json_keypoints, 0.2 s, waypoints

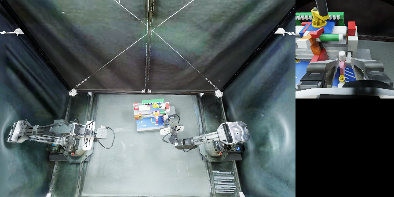R 158 -139 139, 87 16 -46, 17 -98 -3, 23. L 3 283 253, 0 -30 -95, 100 -1 0, 0. Camera -204 28 1219, 43 -3 -90, -1 -100 3
{"right": {"points": [53.8, -158.6, 194.5, 154.8, -117.8, 139.9, 162.1, -159.9, 138.7]}, "left": {"points": [2.9, 318.9, 367.8, 12.6, 283.1, 253.2, -7.4, 283.3, 253.2]}}

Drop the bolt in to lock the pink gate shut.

{"right": {"points": [48.8, -170.2, 219.0, 145.6, -134.7, 153.9, 153.4, -177.0, 156.8]}, "left": {"points": [2.9, 319.0, 367.8, 12.6, 283.1, 253.3, -7.4, 283.3, 253.3]}}
